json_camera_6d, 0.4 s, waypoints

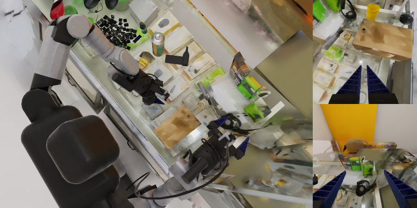R 309 91 1096, 73 -59 36, 67 73 -16, 103. L 36 -11 1329, 62 47 63, -51 85 -13, 16. Camera 1379, 0 -20 -98
{"right": {"position": [0.309, 0.091, 1.096], "rotation": [0.168, -0.356, -0.919, 0.666, 0.728, -0.161], "gripper": 0.103}, "left": {"position": [0.036, -0.011, 1.329], "rotation": [0.601, 0.242, -0.762, -0.511, 0.849, -0.133], "gripper": 0.016}}

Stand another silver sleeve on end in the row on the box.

{"right": {"position": [0.309, 0.091, 1.096], "rotation": [0.168, -0.356, -0.919, 0.666, 0.728, -0.161], "gripper": 0.103}, "left": {"position": [0.008, -0.020, 1.361], "rotation": [0.779, 0.486, -0.396, -0.571, 0.810, -0.130], "gripper": 0.015}}
